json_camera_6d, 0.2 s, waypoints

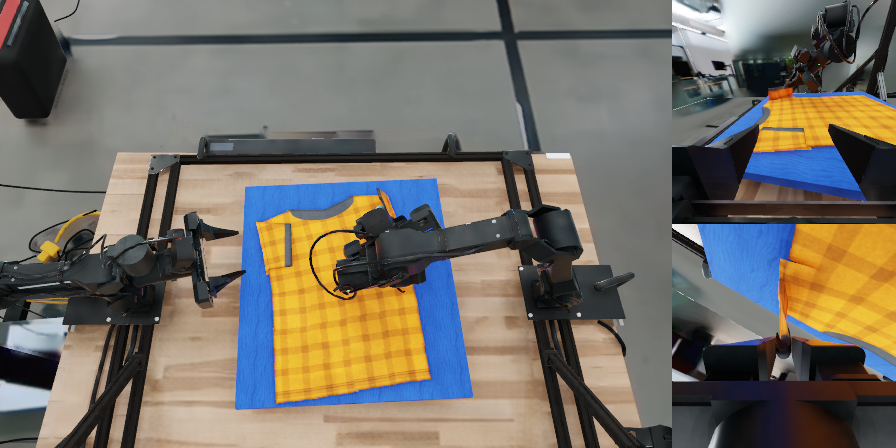R 109 -2 942, 3 -46 89, -85 45 26, 13. L -199 58 917, 96 -18 19, 24 90 -35, 80. Camera 1019, -1 -44 -90
{"right": {"position": [0.109, -0.002, 0.942], "rotation": [0.524, 0.761, 0.382, -0.851, 0.454, 0.262], "gripper": 0.013}, "left": {"position": [-0.199, 0.058, 0.917], "rotation": [0.108, -0.386, -0.916, 0.241, 0.904, -0.353], "gripper": 0.080}}

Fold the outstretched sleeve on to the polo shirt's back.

{"right": {"position": [0.105, 0.000, 0.944], "rotation": [0.528, 0.755, 0.390, -0.849, 0.459, 0.261], "gripper": 0.000}, "left": {"position": [-0.199, 0.058, 0.917], "rotation": [0.109, -0.385, -0.916, 0.240, 0.905, -0.351], "gripper": 0.080}}
